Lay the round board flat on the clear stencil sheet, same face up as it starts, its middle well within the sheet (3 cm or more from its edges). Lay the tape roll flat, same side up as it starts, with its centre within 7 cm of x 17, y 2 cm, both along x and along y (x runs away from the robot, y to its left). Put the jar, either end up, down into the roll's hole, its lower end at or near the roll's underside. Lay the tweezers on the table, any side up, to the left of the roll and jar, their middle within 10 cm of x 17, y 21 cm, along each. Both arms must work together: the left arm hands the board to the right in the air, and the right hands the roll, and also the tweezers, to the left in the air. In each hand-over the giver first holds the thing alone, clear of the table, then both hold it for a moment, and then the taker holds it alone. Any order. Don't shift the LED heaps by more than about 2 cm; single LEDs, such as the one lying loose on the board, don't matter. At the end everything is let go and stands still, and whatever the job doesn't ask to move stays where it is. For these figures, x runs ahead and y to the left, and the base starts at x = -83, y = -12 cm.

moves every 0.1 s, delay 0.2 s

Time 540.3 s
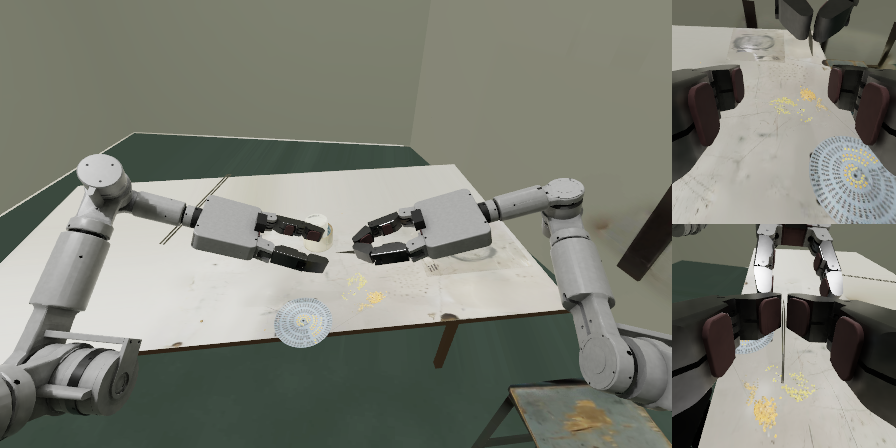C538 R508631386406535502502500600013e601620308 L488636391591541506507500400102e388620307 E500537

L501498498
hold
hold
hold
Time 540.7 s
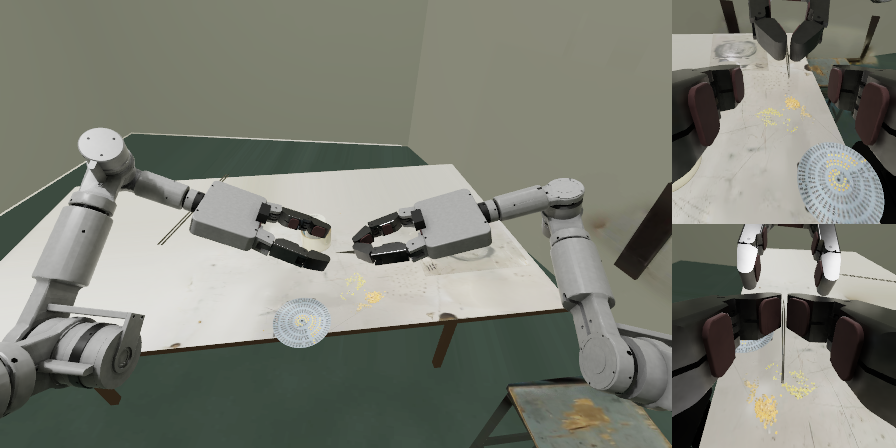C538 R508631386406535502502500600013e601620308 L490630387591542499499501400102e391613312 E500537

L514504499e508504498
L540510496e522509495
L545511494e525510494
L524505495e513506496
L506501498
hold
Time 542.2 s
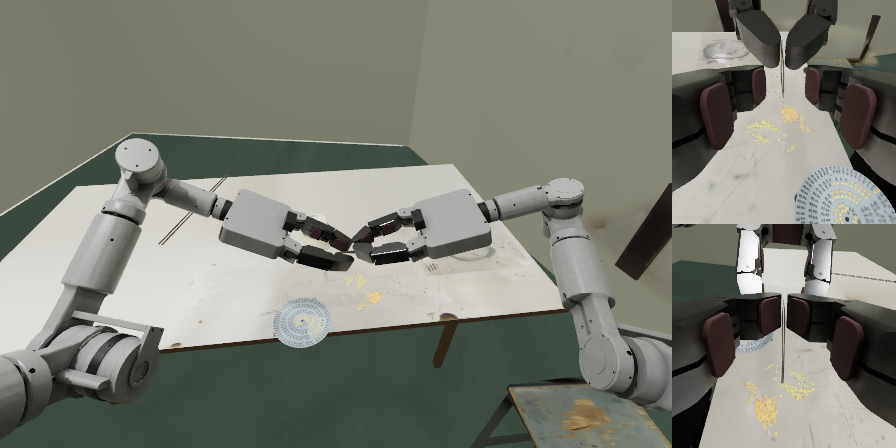C538 R508631386406535502502500600013e601620308 L504635385591542498498500400035e397615311 E500537

hold
L500500500500500500495
hold
hold
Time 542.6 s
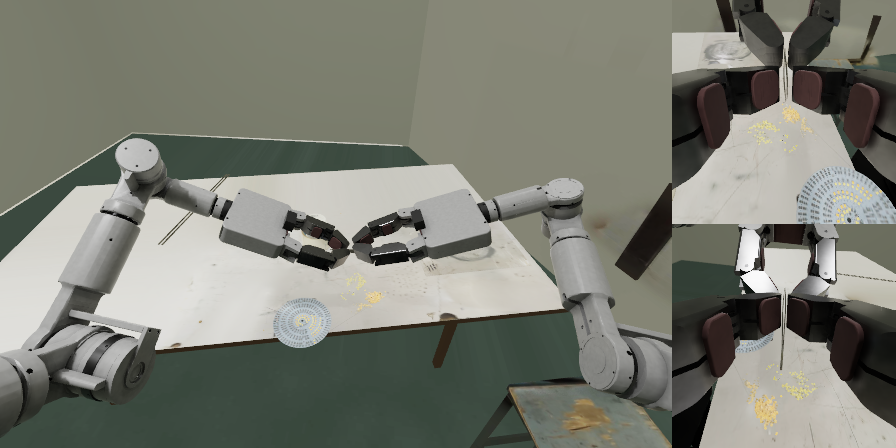C538 R508631385406535502502500600013e601620308 L504635385591542499499500400010e396615311 E500537

hold
hold
hold
hold
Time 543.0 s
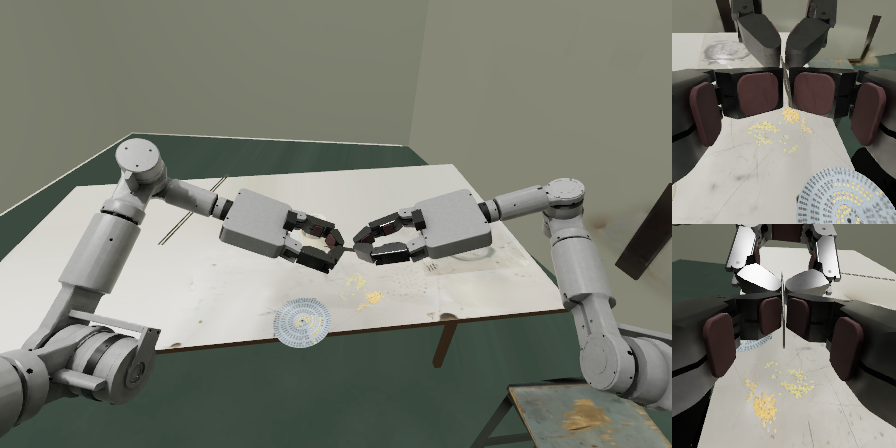C538 R508631386406535502503500600013e601620308 L504635385591542499498500400004e396615311 E500537

hold
hold
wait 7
R501500500500500500540
R501500500500500500540
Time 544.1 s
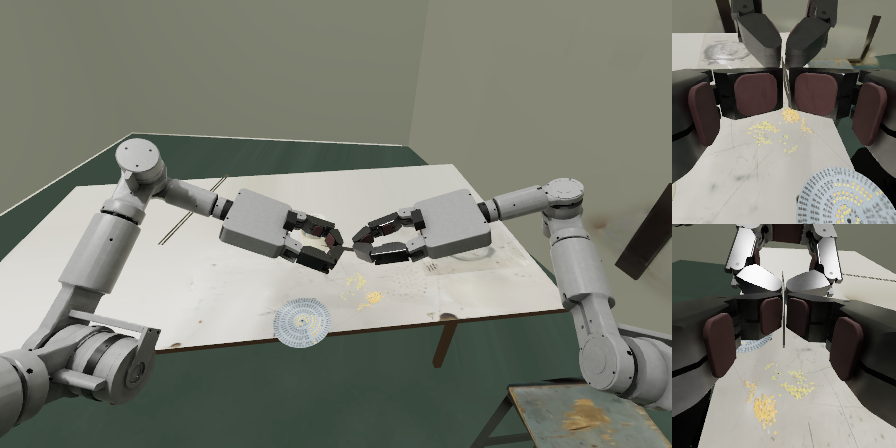C538 R508631386406535502502500600013e601620308 L504635385591542499498500400004e396615311 E500537

R501500500500500501540
R502500500500500500540
R513488499500501500531
R524477499500501500513
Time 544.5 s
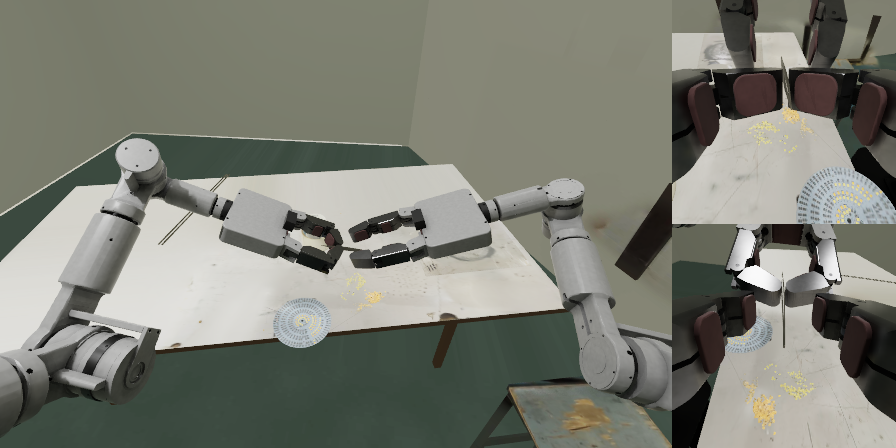C538 R508631386406534502502500600080e602619308 L504635385591542499498500400004e396615311 E500537

R528473500
R528472501
R529472501
R529472501
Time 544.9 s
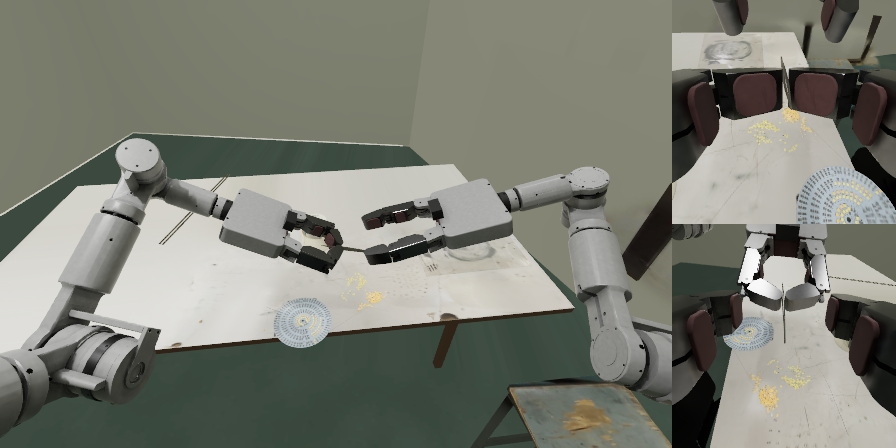C538 R519621386406535503503500600101e607616310 L504635385591542499498500400004e396615311 E500537

R517484501
R505496501
hold
hold
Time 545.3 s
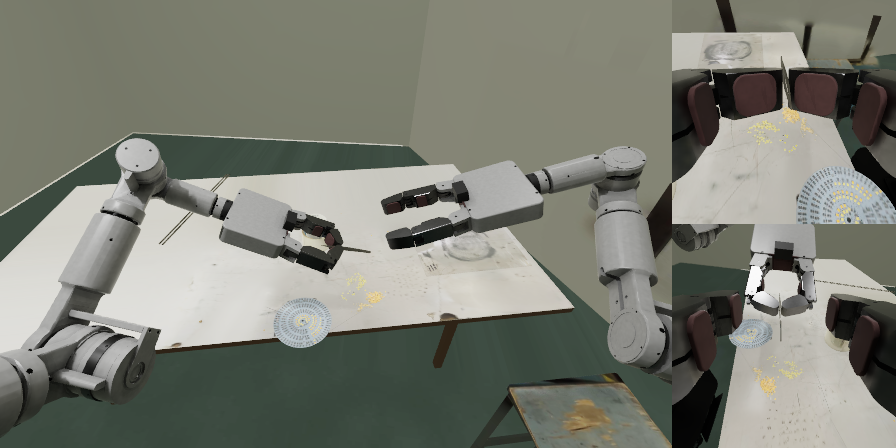C538 R527613386406535504504499600101e611611312 L504635385591542499498500400004e396615311 E500537

hold
L480509516500495500500e490505496
L425530555498482501500e467513489
L359552588497469504500e442517481
L400537555498479503500e460511486
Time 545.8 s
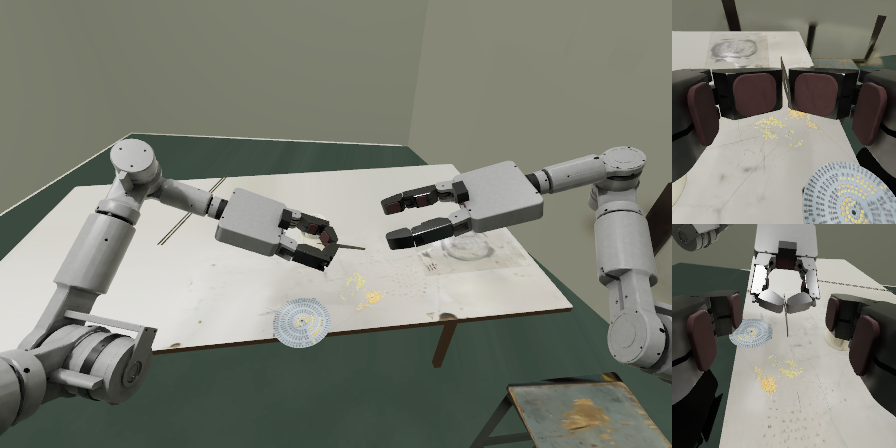C538 R527613386406535504504499600101e611611313 L496637392590542505505500400004e392616310 E500537

L383536547499478504500e458509482
L344540554500472506500e447508476
L395525531500482504500e465503485
L444513512500491502500e482500492
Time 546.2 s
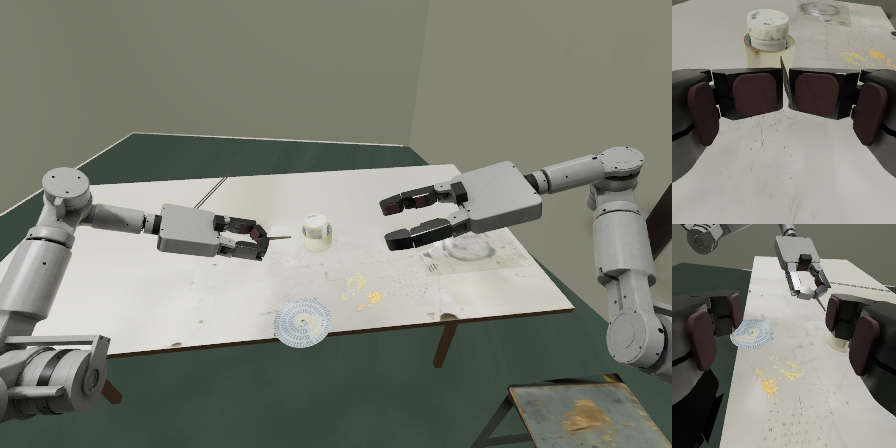C538 R526613386406535504504500600101e611612313 L443654420580547537542499409004e374622303 E500537

L471506507500496501500e491499497
L488502502
hold
hold
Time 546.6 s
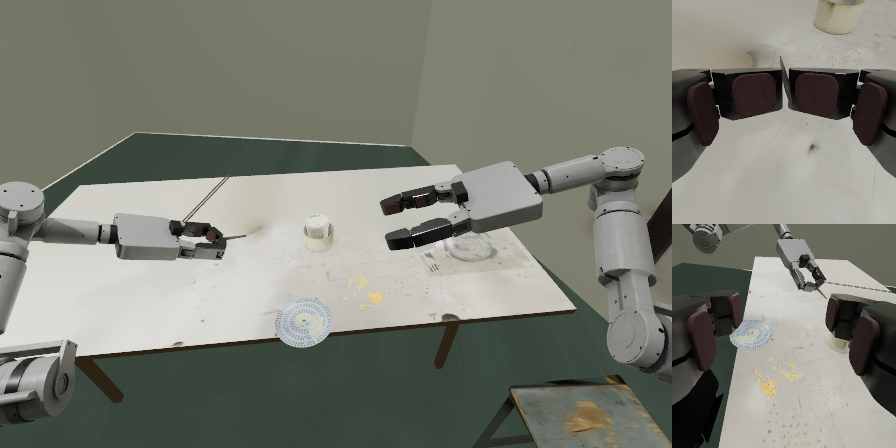C538 R526613386406534503503500600101e611611312 L418661425573550547554500416004e364623299 E500537

hold
L500502500
L499504500
L500505500
L500506500
L500506500
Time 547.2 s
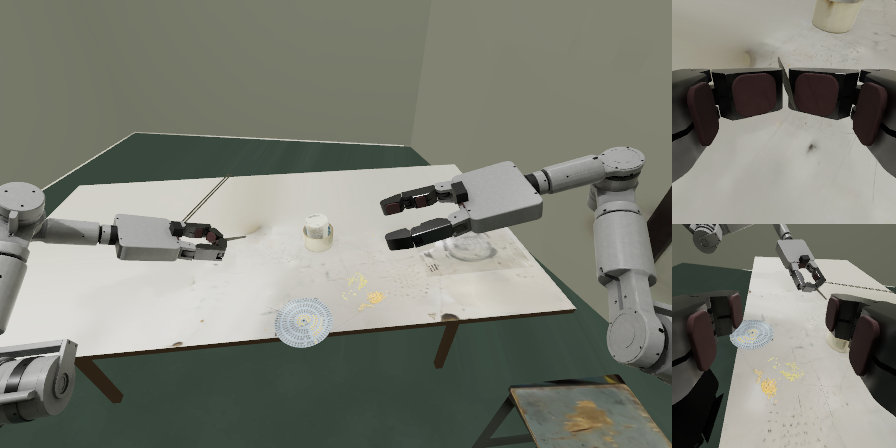C538 R526613386406534503503500600101e611611312 L419661425573550547554500416004e364622299 E500537

L500505500
L501502500500500500540
L500500500500500500540
L500499499500500500540
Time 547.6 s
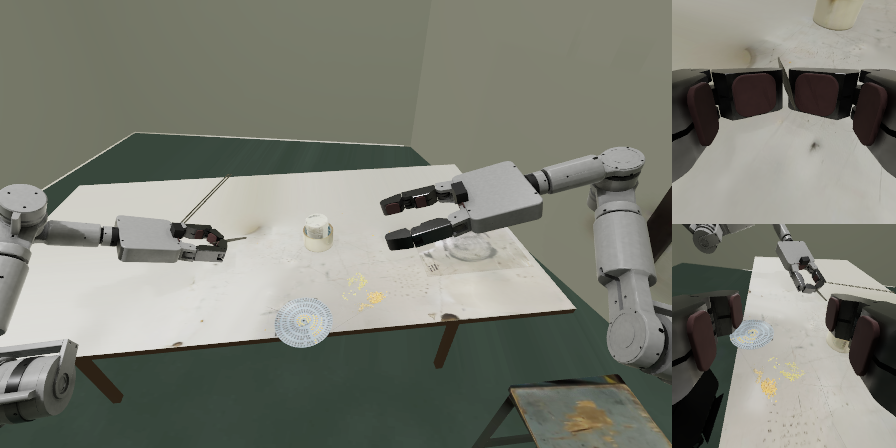C538 R526613386406534503503500600101e611611312 L419663426573550547554501416017e365622299 E500537

L499498499500499500540
L499499500500500500540
L500499500500500500522
L490480494500500500506
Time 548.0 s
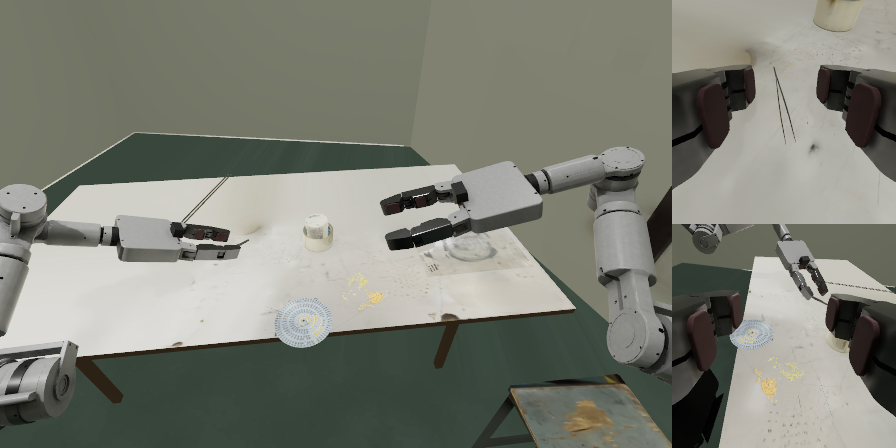C538 R526613386406534503503500600101e611611312 L419662425573550547554501416089e364623298 E500537

L481462487
L476455487
L476455487
L486473493
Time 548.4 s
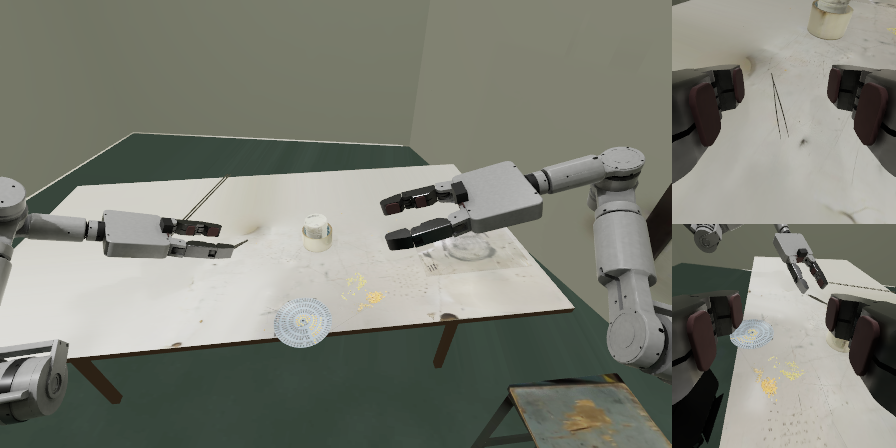C538 R526613386406534503503500600101e611611313 L414654421573550546554500416102e361622298 E500537

L495492499
hold
hold
hold
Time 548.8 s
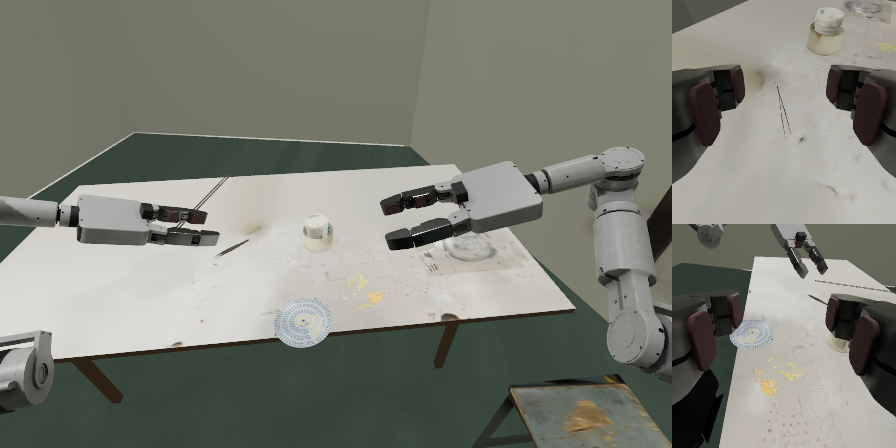C538 R526613386406534503503500600101e611611312 L409642420573549548554501416100e358619298 E500537

hold
hold
hold
hold
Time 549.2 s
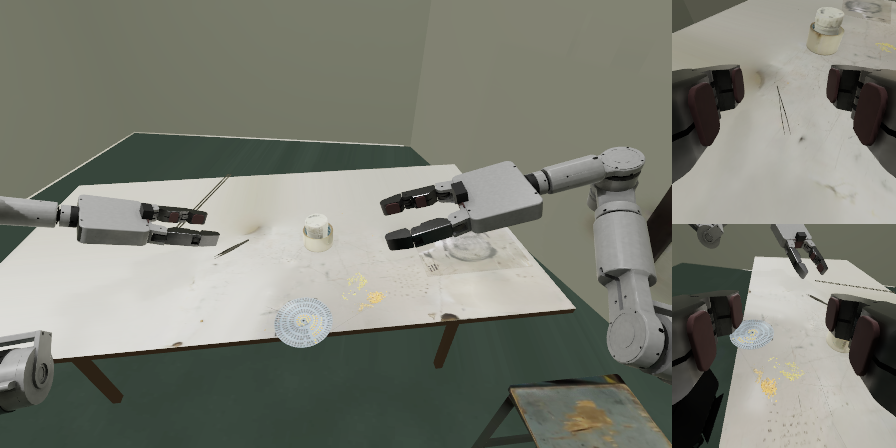C538 R526613386406534503503500600101e611611312 L409642420573549548554501416102e358619298 E500537

hold
hold
hold
hold
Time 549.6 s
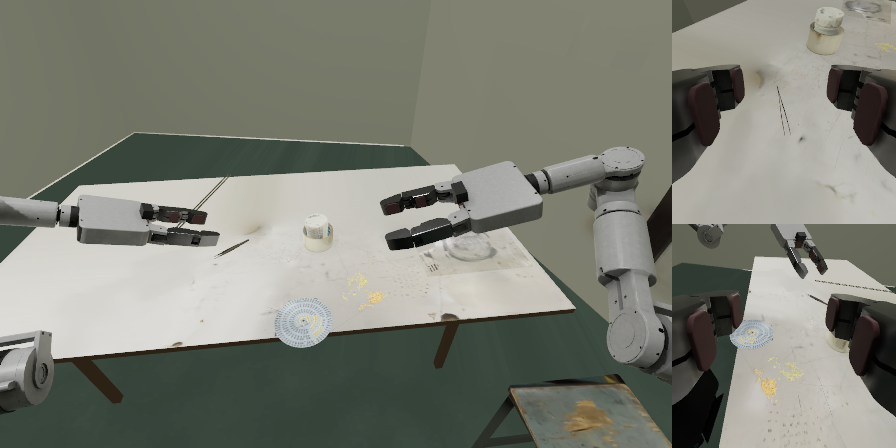C538 R526613386406534503503500600101e611611312 L409642420573549548554501416100e358619298 E500537

hold
hold
hold
hold
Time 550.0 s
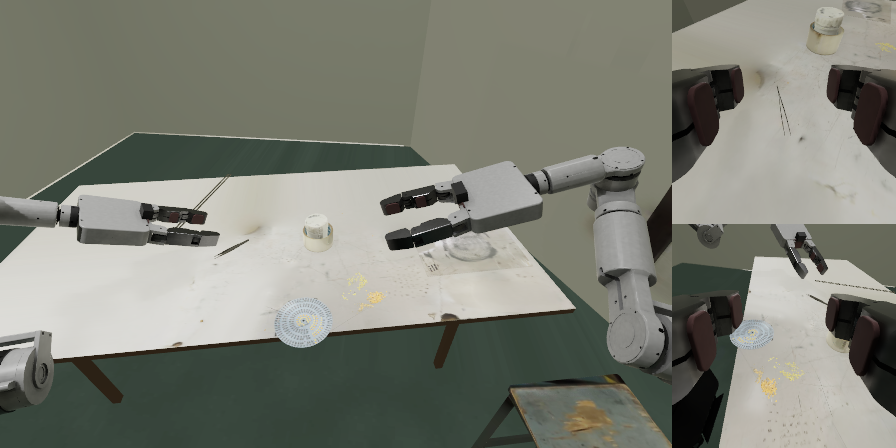C538 R526613386406534503503500600101e611611312 L409642420573549548554501416102e358619298 E500537

hold
hold
hold
hold
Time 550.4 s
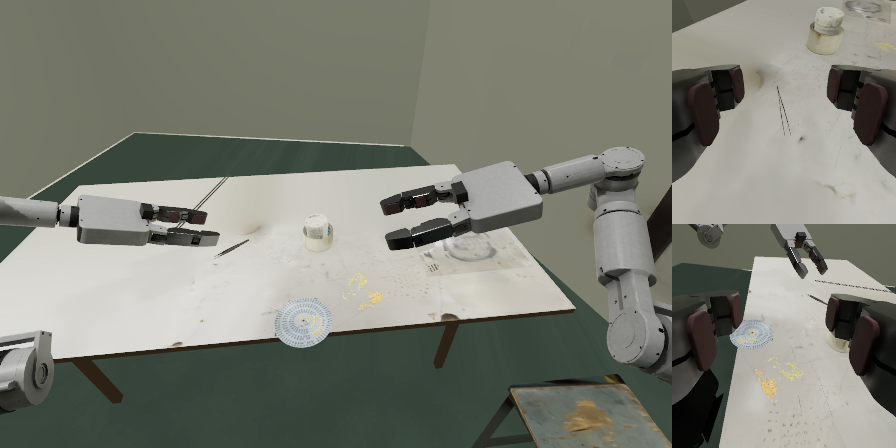C538 R526613386406534503503500600101e611611312 L409642420573549548554501416100e358619298 E500537

hold
hold
hold
hold
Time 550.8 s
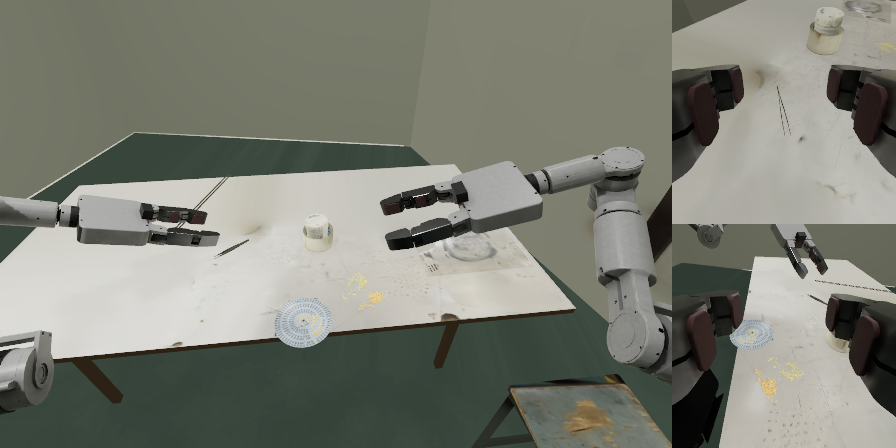C538 R526613386406534503503500600101e611611312 L409642420573549548554501416102e358619298 E500537

hold
hold
hold
hold
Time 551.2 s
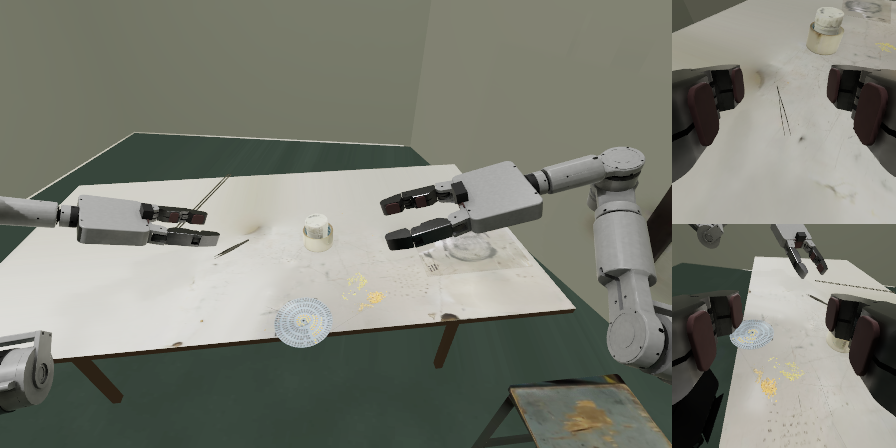C538 R526613386406534503503500600101e611611312 L409642420573549548554501416100e358619298 E500537

hold
hold
hold
hold
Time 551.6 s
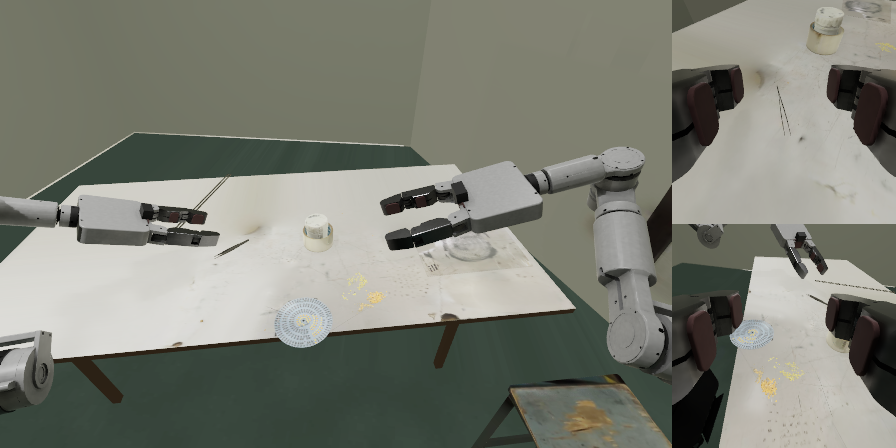C538 R526613386406534503503500600101e611611312 L409642420573549548554501416102e358619298 E500537

hold
hold
hold
hold
